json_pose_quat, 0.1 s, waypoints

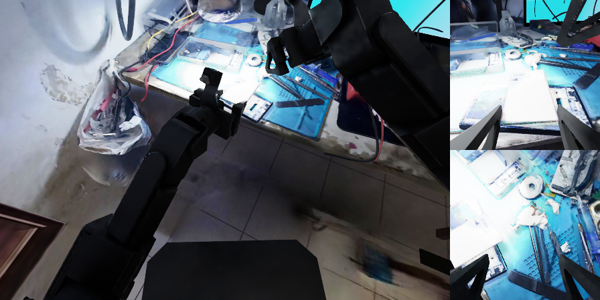R 608 -115 88, 48 24 -85, 45 -89 0, 79. L 554 3 33, 80 -56 -23, -57 -82 1, 62. Base. Camera 219 23 374, 51 -1 -86, -2 -100 0
{"right": {"position": [0.608, -0.115, 0.088], "rotation": [0.065, -0.935, -0.221, -0.270], "gripper": 0.079}, "left": {"position": [0.554, 0.003, 0.033], "rotation": [0.189, 0.750, -0.233, 0.590], "gripper": 0.062}, "base": [0.000, 0.000, 0.000]}

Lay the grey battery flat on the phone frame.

{"right": {"position": [0.608, -0.116, 0.088], "rotation": [0.065, -0.935, -0.218, -0.272]}, "left": {"position": [0.553, 0.004, 0.032], "gripper": 0.051}, "base": [0.000, 0.000, -0.001]}
